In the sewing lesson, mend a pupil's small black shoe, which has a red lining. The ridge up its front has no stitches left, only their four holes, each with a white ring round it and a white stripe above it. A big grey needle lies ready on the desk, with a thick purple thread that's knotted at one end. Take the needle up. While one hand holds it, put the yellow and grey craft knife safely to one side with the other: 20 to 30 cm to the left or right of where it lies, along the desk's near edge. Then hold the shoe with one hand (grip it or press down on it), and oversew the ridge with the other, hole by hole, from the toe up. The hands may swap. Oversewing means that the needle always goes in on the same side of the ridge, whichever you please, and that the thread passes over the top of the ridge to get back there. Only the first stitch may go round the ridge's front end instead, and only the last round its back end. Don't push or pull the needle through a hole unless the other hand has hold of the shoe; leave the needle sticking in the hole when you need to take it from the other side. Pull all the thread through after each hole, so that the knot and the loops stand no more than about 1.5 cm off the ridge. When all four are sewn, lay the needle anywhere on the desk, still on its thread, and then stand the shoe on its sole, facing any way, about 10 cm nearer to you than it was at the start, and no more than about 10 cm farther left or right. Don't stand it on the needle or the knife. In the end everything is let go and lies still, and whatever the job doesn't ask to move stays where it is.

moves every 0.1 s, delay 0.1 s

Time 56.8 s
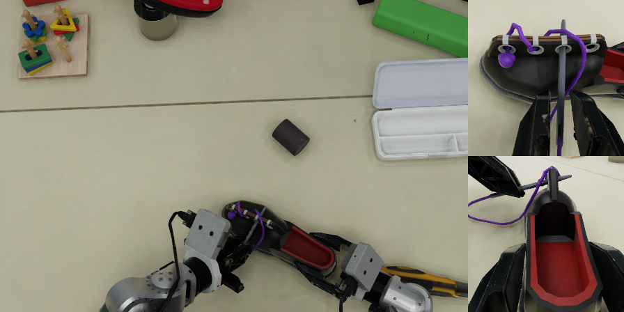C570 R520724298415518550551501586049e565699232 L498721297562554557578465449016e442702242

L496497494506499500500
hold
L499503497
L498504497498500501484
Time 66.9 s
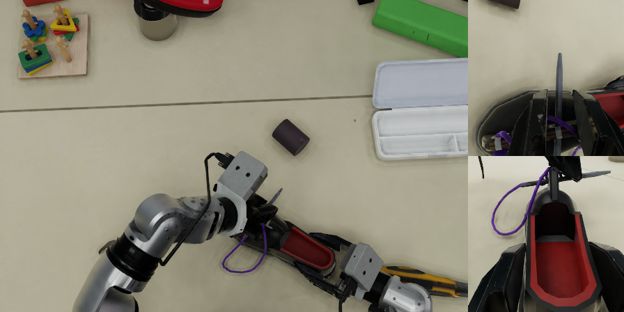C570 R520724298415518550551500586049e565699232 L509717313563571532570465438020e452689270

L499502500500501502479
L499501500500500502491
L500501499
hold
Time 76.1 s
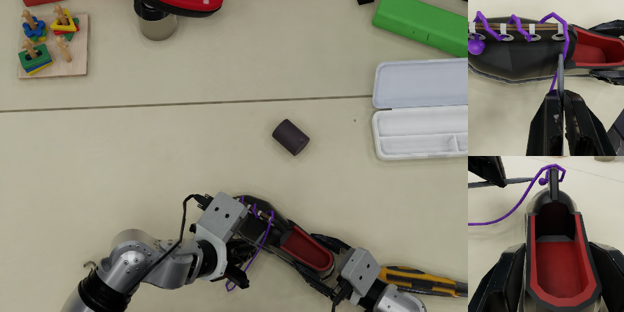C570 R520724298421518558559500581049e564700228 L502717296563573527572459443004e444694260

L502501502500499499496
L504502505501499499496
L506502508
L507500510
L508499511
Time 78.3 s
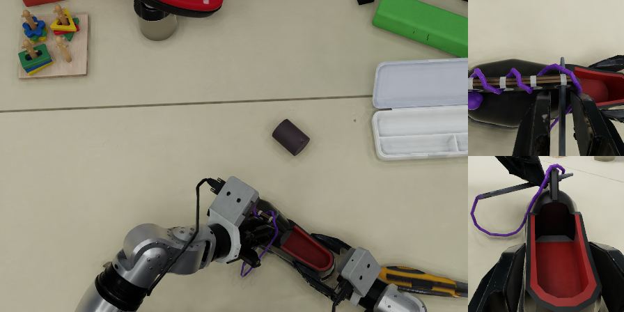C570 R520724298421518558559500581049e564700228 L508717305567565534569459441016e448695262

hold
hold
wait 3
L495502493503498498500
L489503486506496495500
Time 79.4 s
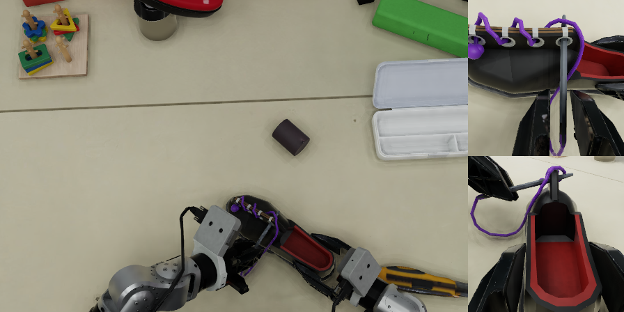C570 R520724298421518558559500581049e564700228 L502720295569555546571458443016e441700246

L491496491509497495500
L497495498506499498500
L500496501
hold
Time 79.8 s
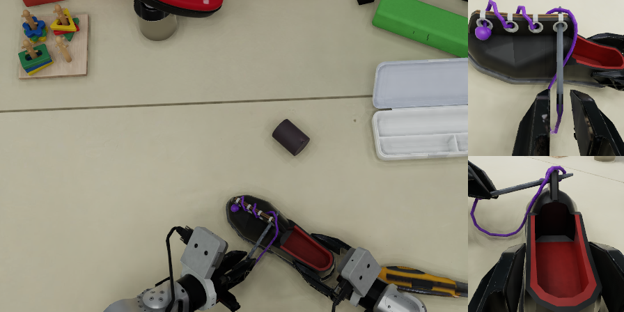C570 R520724298421518558559500581049e564700228 L500719294570550551571460442016e439700239

L499500499500500500483
L499501500500500500483
L499501500500500500494
hold
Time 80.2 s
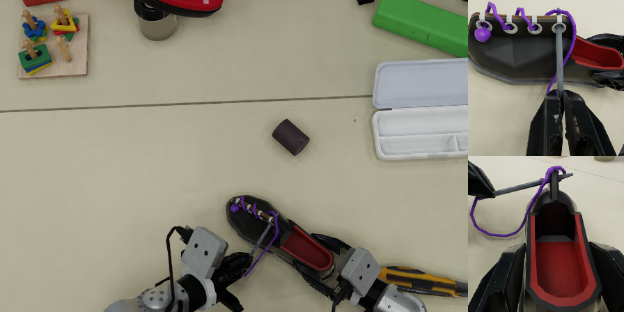C570 R520724298421518558559500581049e564700228 L500719294570550551571460442004e439700239

hold
hold
L499497499495501504496
L498494499490502508496
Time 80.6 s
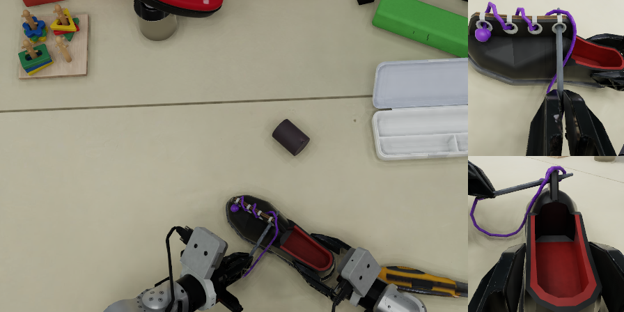C570 R520724298421518558559500581049e564700229 L500719294570550551571460442004e439700241

L504494505491502507496
L511496511494502503496
L515498517
L516499519
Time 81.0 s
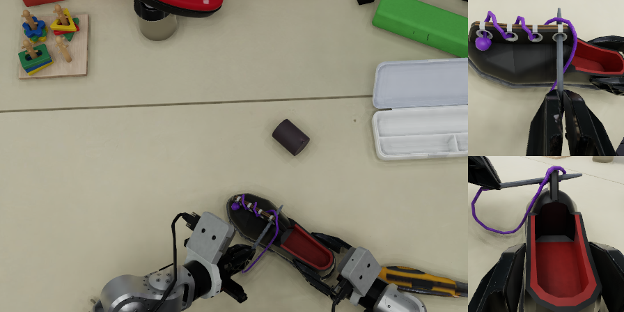C570 R520723298421518559560500580049e564700229 L503717298567558546572461443004e442699249

L517500519
L517500519
L511500512
L505500505
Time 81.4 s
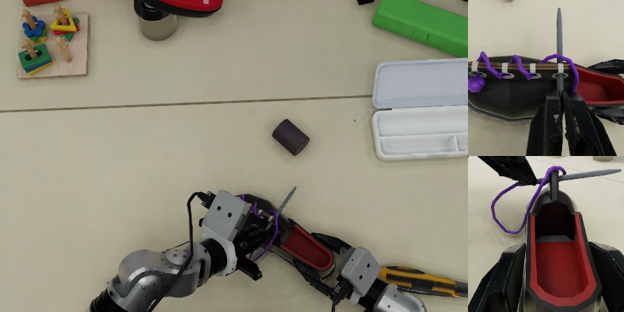C570 R520724298421518559560500580049e564700229 L507716304567558545572460444004e446699255

hold
hold
L501500500500500500514
L501500500500500500513
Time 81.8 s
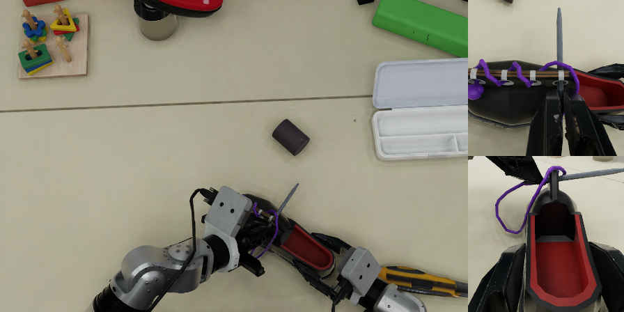C570 R520724298421518559559500580049e564700229 L507716304567558545572460444007e447699256

L501500500500500500510
hold
hold
hold
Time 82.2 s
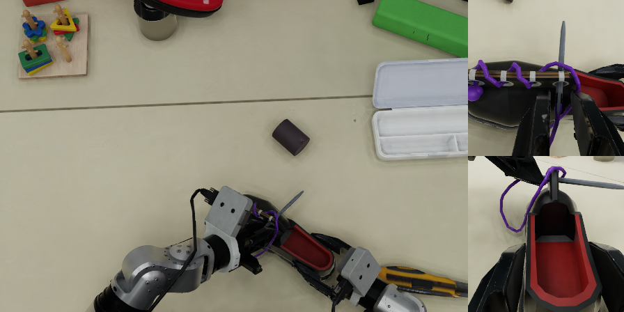C570 R520724298421518558559500581049e564700229 L508717304567559545572460444016e447698257

L501486507499500502500
L500473515498500504500
L505479517496501505506
L508492514496500504506
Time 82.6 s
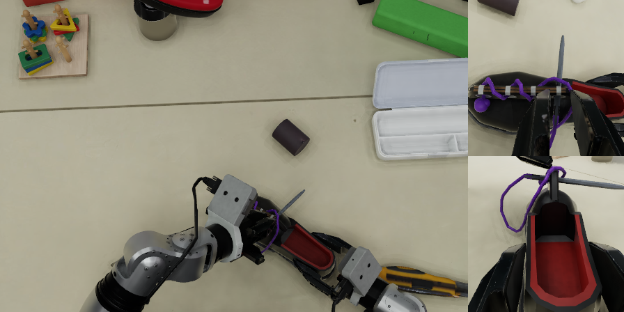C570 R520723298421518559559500580049e564700229 L508710309565561545574463444019e449695262

L509505511495500505500
L507505509496500504500
L505506506497500503500
L504508504
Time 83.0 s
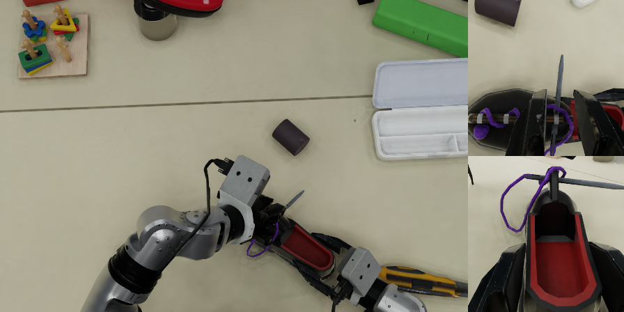C570 R520723298421518559559500580049e564700229 L511711312562567541575464445022e453692268

L504507503
L505505504
L505505504
L505504503
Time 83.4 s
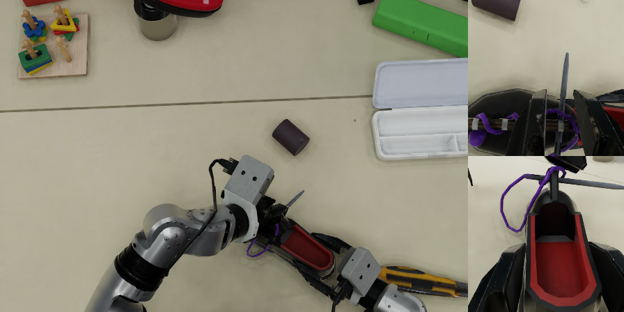C570 R520724298421518559559500580049e564700229 L513715313561568541576464445022e454692268

L503501502
L501499502
L501498501
L501498501
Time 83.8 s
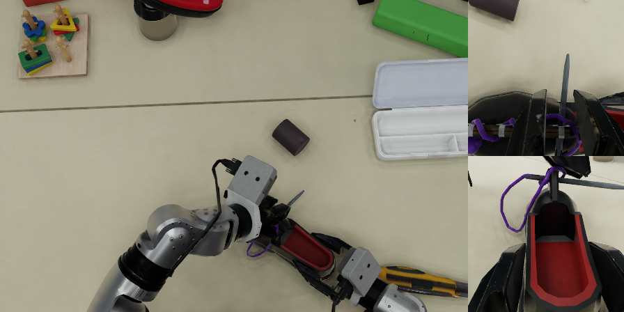C570 R520724298421518558559500580049e564700229 L513715313561567541576464446022e455691269

L500498501
L500498501
hold
L502501500497504503500
L503502499494508506500
L503506497490512509500
L503510494488513510500
L501511494488512510500
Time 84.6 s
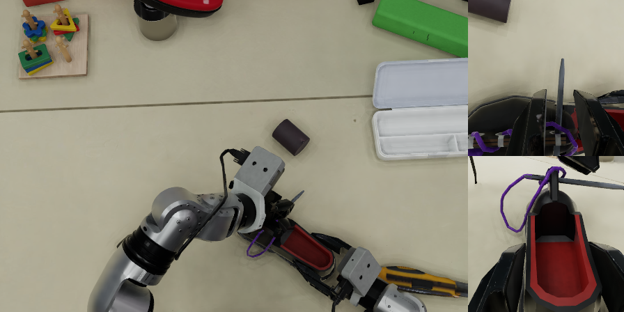C570 R520724298421518558559500580049e564700229 L515714313560575526571465439022e459685274

L500512494488512511500
L498510496492507508500
L496508498495503505500
L496505499498500502478
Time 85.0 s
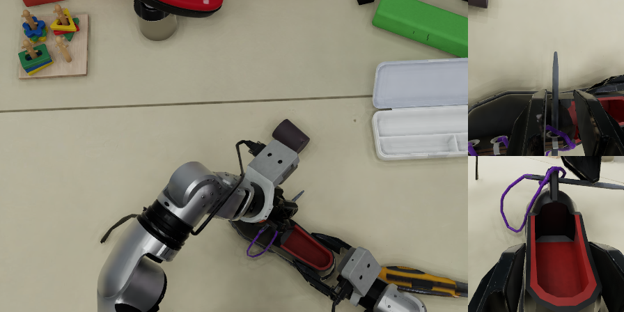C570 R520724298421518558559500580049e564700229 L515717312557581515568464436016e462679278

L498502499499500501478
L499500500500500501490
hold
hold
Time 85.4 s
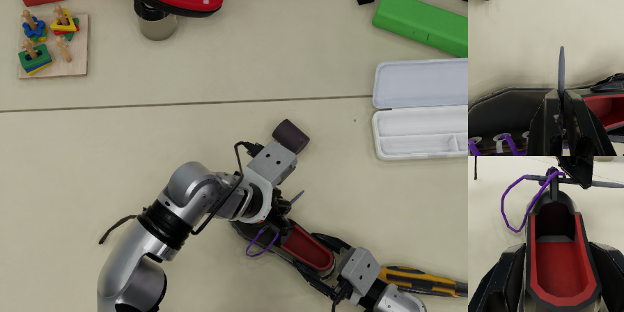C570 R520724298421518558559500580049e564700229 L515717312556582514568464436005e462679278

hold
L499498501503495497496
L499497502506491494496
L499495503509488491496
